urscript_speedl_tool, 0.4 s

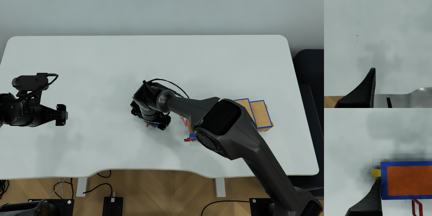R -30 837 321, 2 100 4, 87 0 -49, 81. L -315 650 263, 0 94 35, 100 0 0, 94. Camera 854, 1 92 40, 100 -1 0

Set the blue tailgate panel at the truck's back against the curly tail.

speedl(in_tool([-0.003, -0.001, 0.000, -0.01, -0.02, 0.00]), a=5) # right
rq_move(153) # right
speedl(in_tool([0.000, 0.000, 0.000, 0.00, 0.00, 0.00]), a=5) # left
rq_move(14) # left
